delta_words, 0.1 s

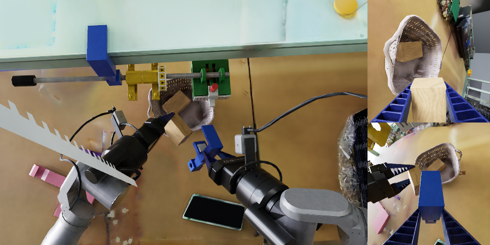R 73 723 96, -46 66 59, 87 45 18, 36. L -48 777 199, 46 57 68, 45 -81 38, 54. Camera 924, 0 97 24, 100 0 0

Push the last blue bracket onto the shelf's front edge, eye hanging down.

R right 21 up 23 away 15 cw 3 tipright 5 close 36 L right 11 down 6 away 24 ccw 1 tipright 1 close 41
